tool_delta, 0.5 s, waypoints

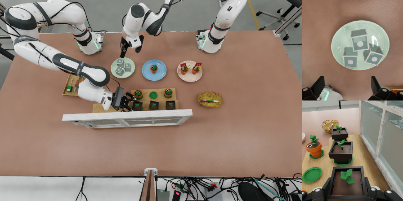R -108 814 247, 85 51 -13, -16 1 -99, 61. L -218 762 640, -41 91 6, -16 -1 -99, 86. Camera 935, -2 94 33, 100 2 0

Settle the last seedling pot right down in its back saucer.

R493499504501499500485 L501499500501500499501
